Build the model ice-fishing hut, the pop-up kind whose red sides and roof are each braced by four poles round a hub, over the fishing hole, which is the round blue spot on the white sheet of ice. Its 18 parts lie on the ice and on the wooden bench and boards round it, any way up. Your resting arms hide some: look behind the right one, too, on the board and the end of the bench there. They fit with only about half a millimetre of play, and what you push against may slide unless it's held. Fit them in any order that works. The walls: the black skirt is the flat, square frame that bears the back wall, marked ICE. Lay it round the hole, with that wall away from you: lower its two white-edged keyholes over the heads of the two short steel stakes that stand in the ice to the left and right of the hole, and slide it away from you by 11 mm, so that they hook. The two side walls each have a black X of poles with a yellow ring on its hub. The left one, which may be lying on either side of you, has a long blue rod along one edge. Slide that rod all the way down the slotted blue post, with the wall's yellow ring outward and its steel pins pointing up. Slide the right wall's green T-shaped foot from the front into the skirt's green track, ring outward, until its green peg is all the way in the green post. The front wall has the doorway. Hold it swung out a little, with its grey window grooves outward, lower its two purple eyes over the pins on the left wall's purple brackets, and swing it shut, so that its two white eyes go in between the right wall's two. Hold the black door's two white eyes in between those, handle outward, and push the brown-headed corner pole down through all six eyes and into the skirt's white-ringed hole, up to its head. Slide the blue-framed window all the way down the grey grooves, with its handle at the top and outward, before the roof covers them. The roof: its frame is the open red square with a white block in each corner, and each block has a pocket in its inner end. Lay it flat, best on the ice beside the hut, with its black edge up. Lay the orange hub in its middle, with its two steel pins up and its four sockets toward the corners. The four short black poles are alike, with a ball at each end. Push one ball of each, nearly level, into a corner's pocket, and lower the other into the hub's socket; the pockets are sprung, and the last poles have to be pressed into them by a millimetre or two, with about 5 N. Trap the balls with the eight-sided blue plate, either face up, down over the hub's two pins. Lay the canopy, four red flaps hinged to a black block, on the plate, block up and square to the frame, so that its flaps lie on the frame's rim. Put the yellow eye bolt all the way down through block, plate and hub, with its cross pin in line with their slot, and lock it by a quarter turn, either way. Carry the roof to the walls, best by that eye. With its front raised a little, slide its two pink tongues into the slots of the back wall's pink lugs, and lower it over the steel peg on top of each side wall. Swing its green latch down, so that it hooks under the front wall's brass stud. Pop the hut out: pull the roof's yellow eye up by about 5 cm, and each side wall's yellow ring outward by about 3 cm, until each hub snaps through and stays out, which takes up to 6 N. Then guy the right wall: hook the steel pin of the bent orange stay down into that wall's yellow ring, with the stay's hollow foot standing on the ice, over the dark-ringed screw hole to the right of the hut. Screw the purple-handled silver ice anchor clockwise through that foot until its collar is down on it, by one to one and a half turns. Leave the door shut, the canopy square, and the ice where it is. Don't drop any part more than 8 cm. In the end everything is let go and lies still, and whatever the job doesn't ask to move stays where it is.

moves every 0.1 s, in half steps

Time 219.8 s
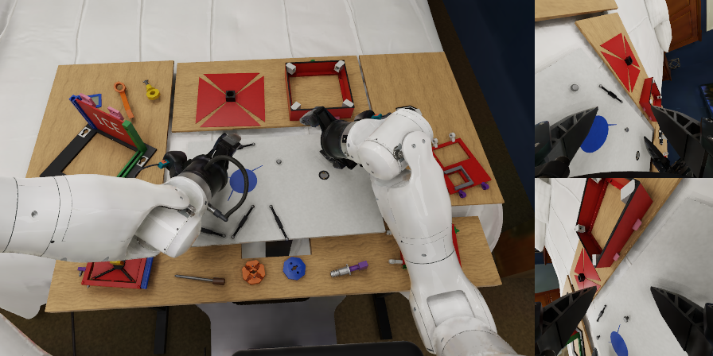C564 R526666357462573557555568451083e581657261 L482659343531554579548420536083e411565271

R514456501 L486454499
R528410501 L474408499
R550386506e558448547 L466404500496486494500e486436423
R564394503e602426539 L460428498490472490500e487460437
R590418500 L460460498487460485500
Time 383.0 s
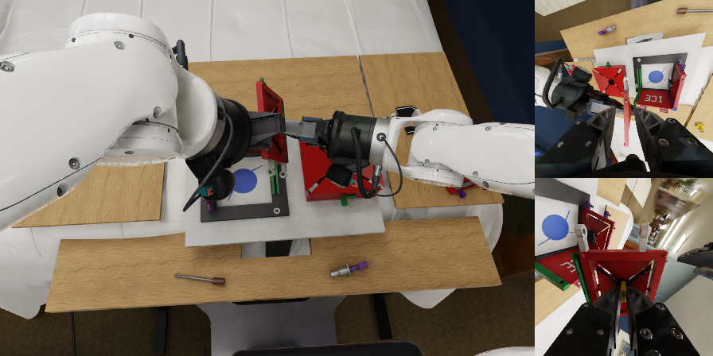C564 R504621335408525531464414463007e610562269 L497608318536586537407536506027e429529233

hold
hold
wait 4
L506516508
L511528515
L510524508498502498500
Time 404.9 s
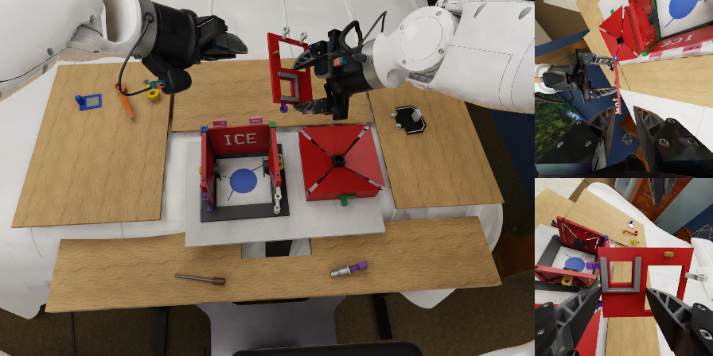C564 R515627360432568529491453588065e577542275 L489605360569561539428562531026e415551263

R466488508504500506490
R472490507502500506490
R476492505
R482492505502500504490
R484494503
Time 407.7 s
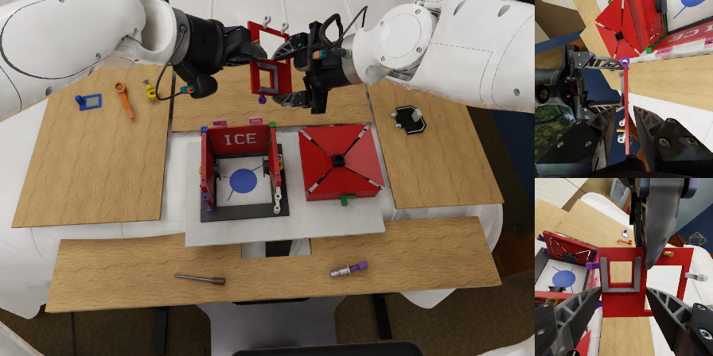C564 R505623362428562531495450587065e576543277 L498612364569561539428562531020e422551269

L500498502500500498474
L498500500500500500486
hold
hold
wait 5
R502500500500502500515
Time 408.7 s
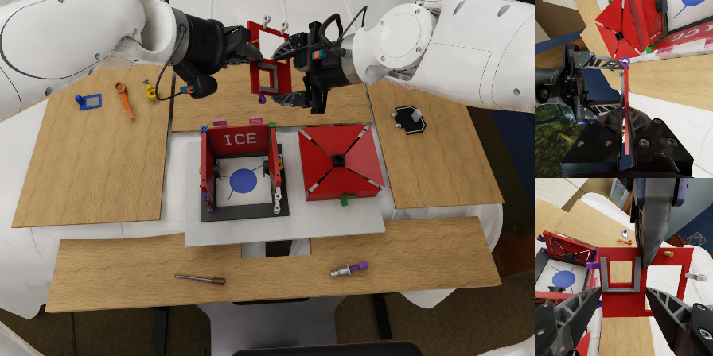C564 R505623362428562531495450587065e576543277 L497612364569561539428562531005e422551270

R502500500500502500515
R502500500500500500513
hold
hold
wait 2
R512492495
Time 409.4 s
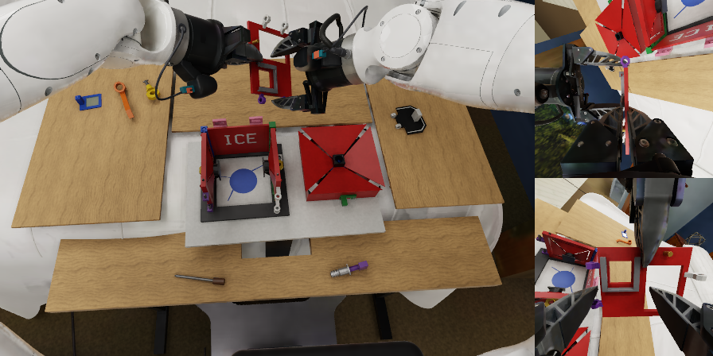C564 R505623362428562531495450587078e576543276 L497612364569561539428562531005e421551269

R522482491
R541462482
R555450475
R539464486
R512486497
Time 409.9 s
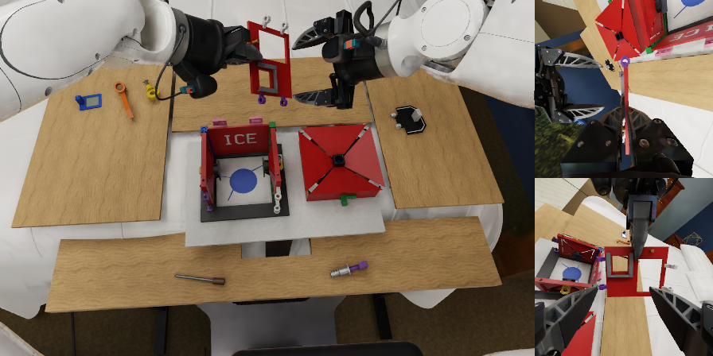C564 R514615359428562531495450587078e582539270 L497612364569561539428562531005e421551269

hold
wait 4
R500524466490502506500 L500486454504514510496
R499548432479502511500 L498472406505530520496
R502560416475504513500 L499468384507538526496
R502556418475504513500 L498476384507540528496
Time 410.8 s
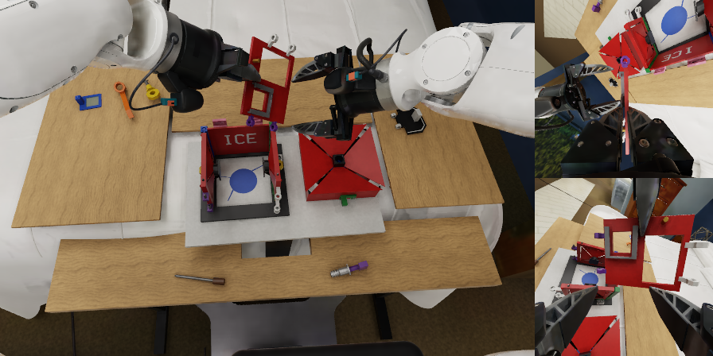C564 R514623347425561525499460592078e586540268 L497608349566569529427551545005e418547261

R502556418473504513500e546522494 L497486388507544530496
R502558420473504513500e550528498 L495496394506546532496
R498558416475502513500 L495508402506546532496
R500560416475502513500 L494516410508546532496e513474473
R500560416473504513500 L494528422508546532496e527466479
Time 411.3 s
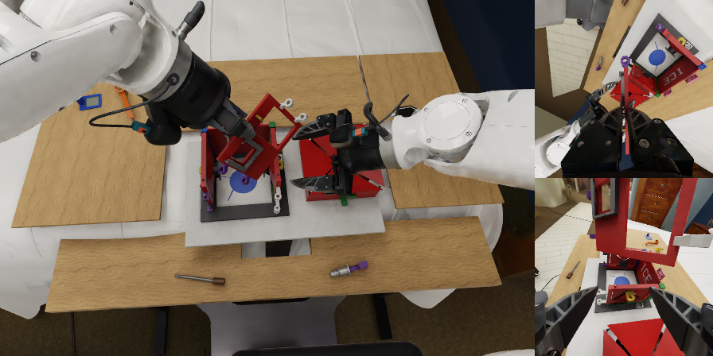C564 R514639324418556513504483598078e596546268 L495608321549587508444525579005e417542253

R502562416473504513500 L489538429506546534496
R502560416473504513500e537542512 L489550441506546534496
R502562416473504513500e539548514 L492554448506548534496
R500536450484502507500 L492568458506548532496e562462505
R501514484494502502500 L490578467506548532496e574460507
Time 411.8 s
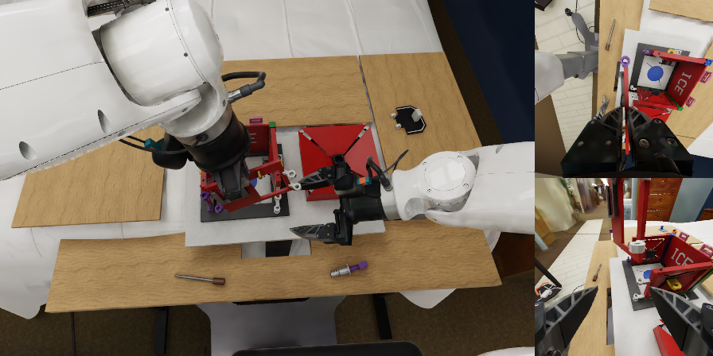C564 R514651307414550505507502600078e603553270 L493623308522598499479505598005e427536254

L479596485506546536496
L482608497504546534496
L490602500503530522496
L496590498501516512496
L496552496500506506496
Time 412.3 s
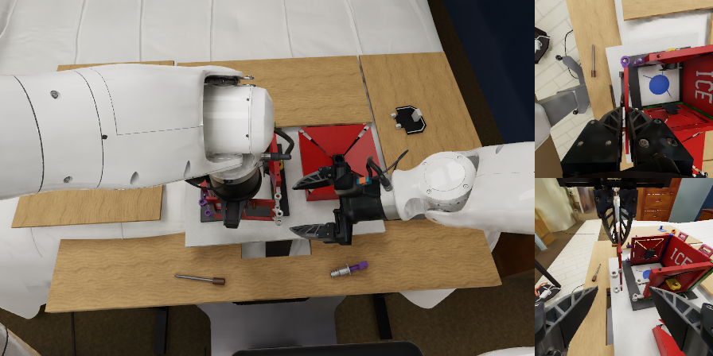C564 R514651308414550506508502600078e603553270 L490646307501600501506499600005e439536264

L496518496
hold
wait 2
L497502514
L497502528
L496502536
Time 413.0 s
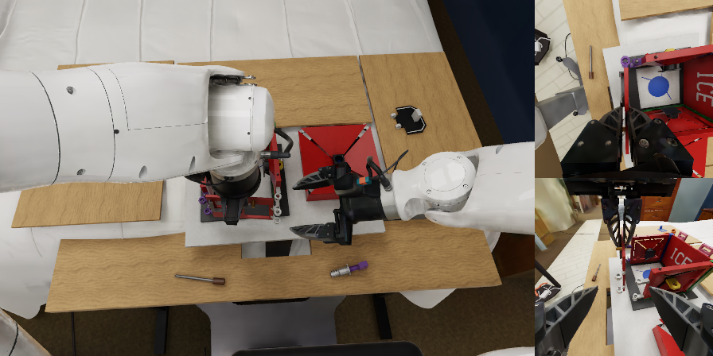C564 R514651308414550506508502600078e603554270 L490647310500600500506500600005e441537267

L496502532
L499502522
L499508512
L500512506
L498508504
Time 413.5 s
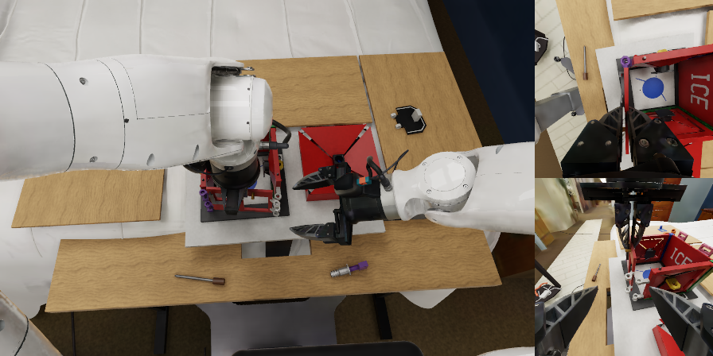C564 R514651308414550506508502600078e603554270 L489649314500600500505500600005e442539269

hold
L500504502
L500508502
L500510500
L500510500
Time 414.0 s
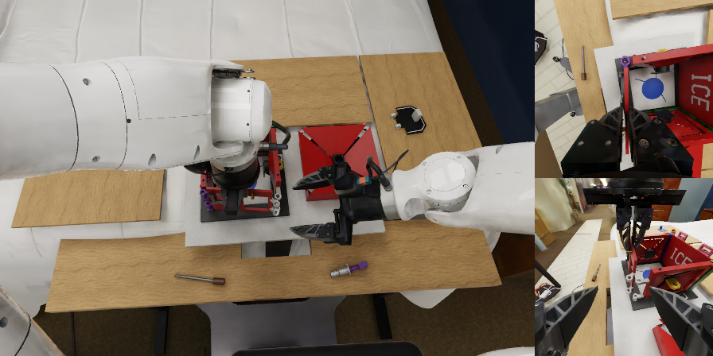C564 R514651308414550506508502600078e603554270 L489650315500600501505499600005e442539270

L500510498
L500510498
L500510498
L500510500
L500506500
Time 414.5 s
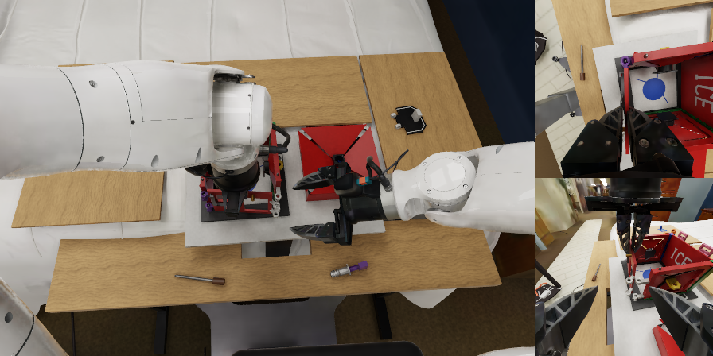C564 R514651308414550506508502600078e603554270 L489652315500600500505500600005e442540271

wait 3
L500504500
L500508500
L500510500
L500510500
L500506500
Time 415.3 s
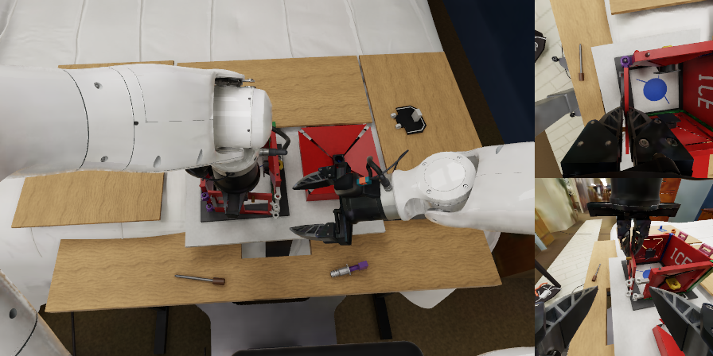C564 R514651308414550506508502600078e603554270 L489654315500600500506500600005e442541272

hold
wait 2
L502502502500496500496
L502500506500492500496
L502500506500490500496
L502500506500490500496
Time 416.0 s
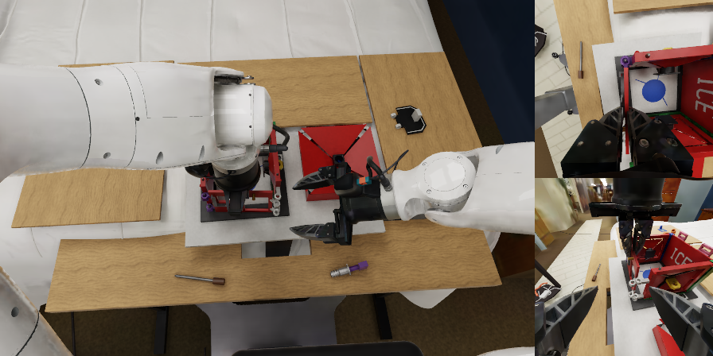C564 R514651308414550506508502600078e603554270 L489654316500600500500500600005e442541273

L502500506500492500496
L502500506500492500496
L500500506500490500496
L500500506500490500496
L500500504
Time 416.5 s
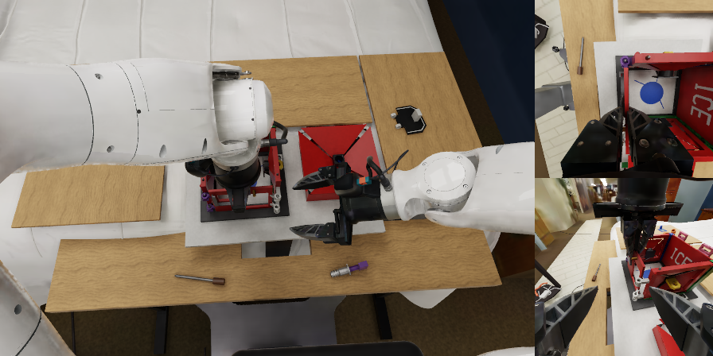C564 R514651308414550506508502600078e603554270 L489654317500600500492500600005e443542273

hold
hold
hold
L500500500500500500514
L500500500500500500511
L500500500500500500508
